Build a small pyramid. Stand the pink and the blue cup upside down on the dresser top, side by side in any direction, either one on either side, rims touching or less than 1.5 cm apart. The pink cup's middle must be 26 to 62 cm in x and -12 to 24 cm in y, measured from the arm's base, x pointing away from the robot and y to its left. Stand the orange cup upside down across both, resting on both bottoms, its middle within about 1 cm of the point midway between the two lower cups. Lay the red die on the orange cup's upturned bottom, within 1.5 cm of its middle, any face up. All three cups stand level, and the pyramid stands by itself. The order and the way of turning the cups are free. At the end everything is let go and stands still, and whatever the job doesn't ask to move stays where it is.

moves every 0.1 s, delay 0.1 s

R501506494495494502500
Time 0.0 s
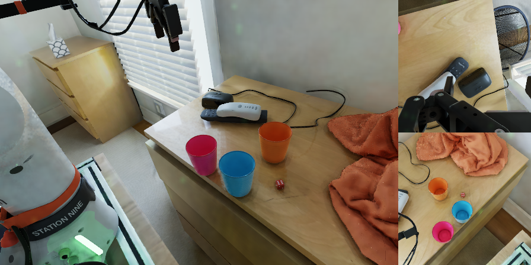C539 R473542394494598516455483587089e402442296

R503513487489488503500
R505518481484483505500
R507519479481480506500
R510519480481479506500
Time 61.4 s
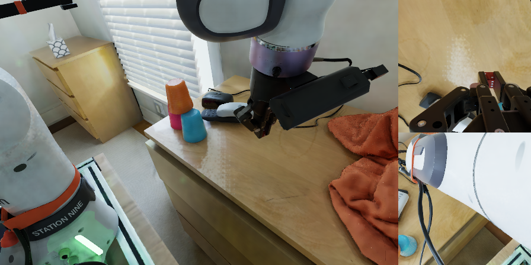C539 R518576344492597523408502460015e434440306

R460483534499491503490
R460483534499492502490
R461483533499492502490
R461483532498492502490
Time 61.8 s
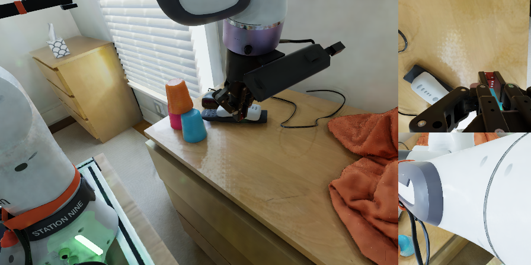C539 R508572355490597523413502451015e427440301

R461483531498491503490
R461483531498491503490
R462484530498491502490
R462484530497492502490
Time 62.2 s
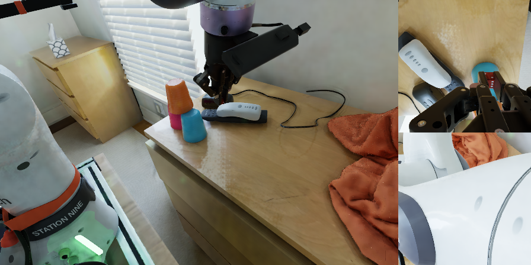C539 R499566366487597522418502442015e423440297

R461484530497492502490
R462484529497492502490
R463485529497491502490
R463485529497491502490
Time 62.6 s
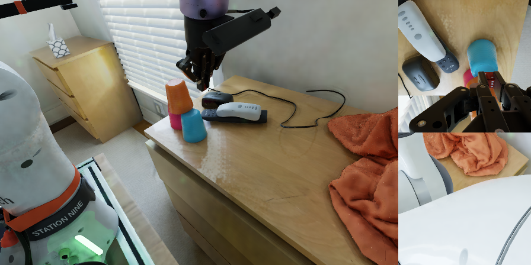C539 R489562376485597521425503434014e420440295

R464485529497492502490
R465487530497494502490
R468490529497497502490
R471493526497499503490
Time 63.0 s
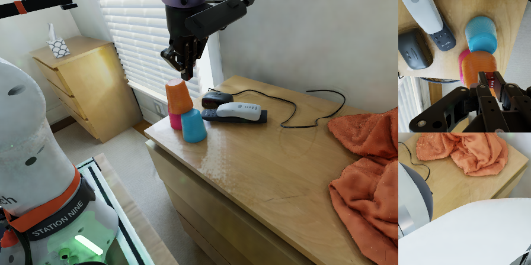C539 R480558385485597519431503428014e419440294

R475495522497500503490
R481497517497501504490
R486503512497502504490
R489508508497502504490
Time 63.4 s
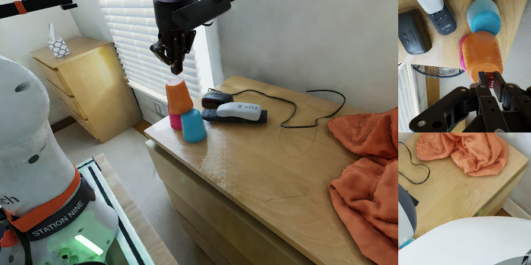C539 R475557391484597519432503427014e419440294

R492511506497502503490
R493513506497502503490
R494514506497502502490
R494515507498502502490
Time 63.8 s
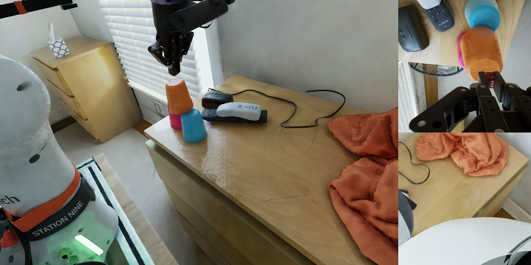C539 R473558391483597518432502426014e420440295

R495516508498502501490
R495514507498502501490
R496512505498502501490
R496509504498502501490
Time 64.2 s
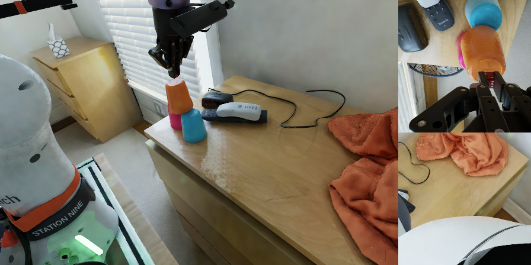C539 R473560392483597517432501427014e421440297

R496507503
R496506503
R496506503
R497506503
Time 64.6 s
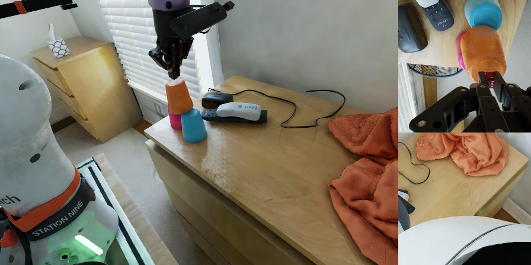C539 R472561393483597517432501427014e421440298

R498505502
R499503501
hold
hold
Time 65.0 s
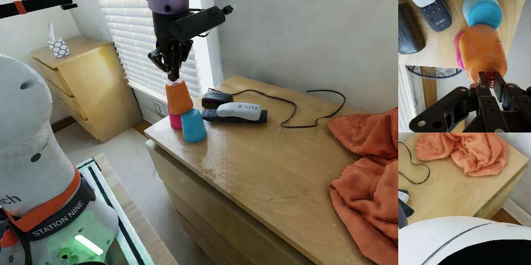C539 R472563393482597516431499428014e422439299

R501498500
R501498500
R501498500
R501498500
R501498500
R501498500
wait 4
R500500499500500501536
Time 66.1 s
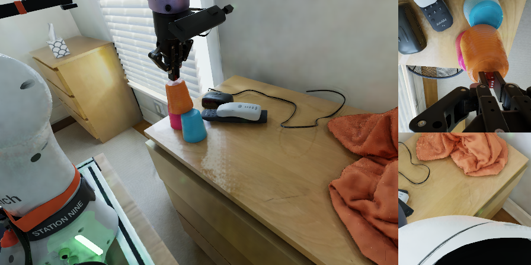C539 R472562393483597516431500428014e422439300

R500500499500500501536
R500500499500500501535
R500499499500500500525
R502487497500500500540
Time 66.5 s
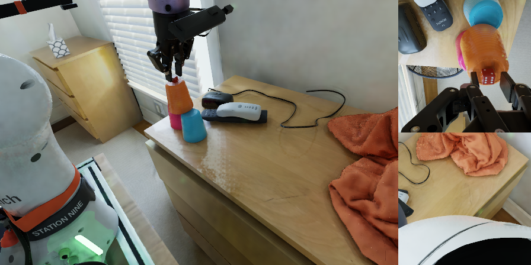C539 R472562393482597516431500428043e422440299

R504474495500500500540
R504461494500500500537
R504452492500500500527
R503448491499500499518
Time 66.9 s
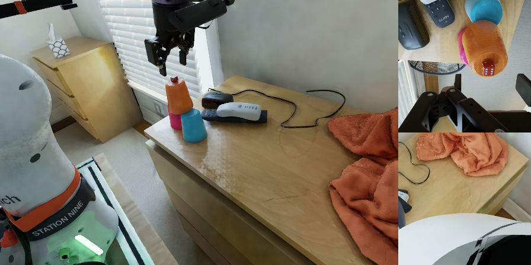C539 R473554394481596518431500428079e420440296

R501448491498500499509
R501463492497500499500
R501480493497500498500
R501494493496500498500
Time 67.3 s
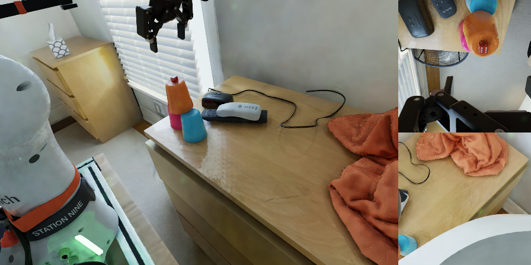C539 R473541394481596520431501428088e417442290

R501502493496500498500
R501503493496500498500
R501503494496500498500
R501503495497500499500
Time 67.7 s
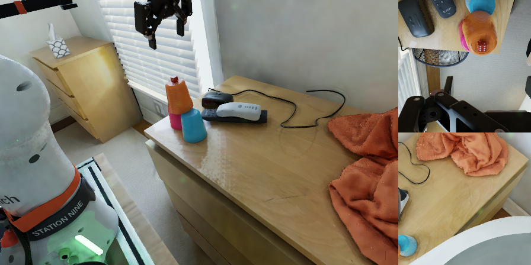C539 R473541393481597518431500428088e416442289

R501502497
R501501498
hold
hold
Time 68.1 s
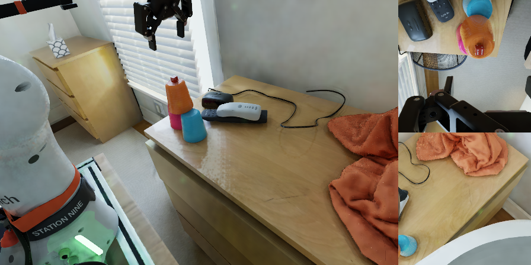C539 R473541392482597517431500428088e416442289

hold
hold
hold
hold
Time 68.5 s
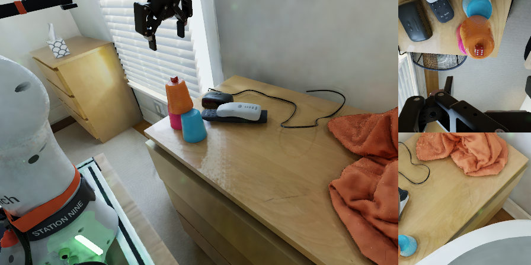C539 R473541392482597517431500428088e416442289

hold
hold
hold
hold
